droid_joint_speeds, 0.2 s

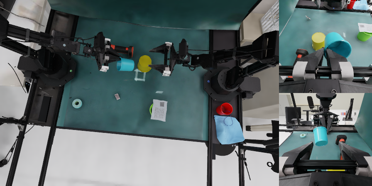R joints -10 -3 57 -13 -52 8, 34 -48 206, -1 100 -2, 100 1 1, 67. L joints 9 -22 60 21 -13 -20, 36 100 169, 6 -89 -44, -100 -8 3, 1. Camera -312 -18 949, 23 1 -97, 9 -100 1

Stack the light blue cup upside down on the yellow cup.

[0.00, 0.00, 0.00, 0.00, 0.00, 0.00, 0.00, 0.52, 0.45, 0.01, 0.54, -1.46, -0.05, 1.00]
